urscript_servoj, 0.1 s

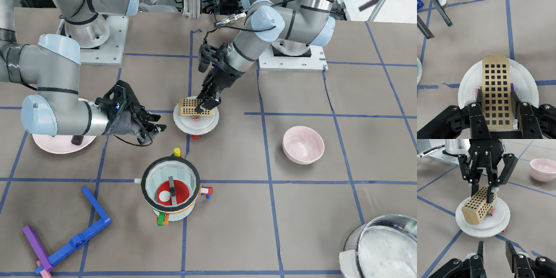R joints 88 -71 111 -99 -49 -135, 429 -80 111, -37 67 -64, 87 49 1, 33. L joints -104 -95 -143 -14 63 -285, 344 31 84, 17 -50 -85, -98 -1 -19, 39. Camera 876 14 801, -50 5 -86, 1 100 5
servoj([1.5322, -1.2400, 1.9367, -1.7293, -0.8625, -2.3544]) # right
rq_move(159) # right
servoj([-1.8064, -1.6631, -2.4945, -0.2436, 1.1046, -4.9672]) # left
rq_move(142) # left

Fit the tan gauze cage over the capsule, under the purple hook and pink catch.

rq_move(160) # right
servoj([-1.7958, -1.6686, -2.4511, -0.3533, 1.0885, -4.9601]) # left
rq_move(254) # left
